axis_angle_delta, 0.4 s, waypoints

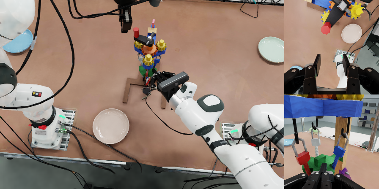R 190 -8 316, 80 55 -26, 56 -83 0, 1. L 212 117 584, -1 11 -99, -97 -25 -1, 46. Camera -283 21 1153, 39 2 -92, 8 -100 1

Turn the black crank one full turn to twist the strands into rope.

right position: 0.0 0.0 0.0; rotation: -0.01 -0.50 -0.87 0.1; gripper: 0.0
left position: 2.5 -4.5 -2.0; rotation: -0.82 0.47 -0.32 1.6; gripper: 4.6
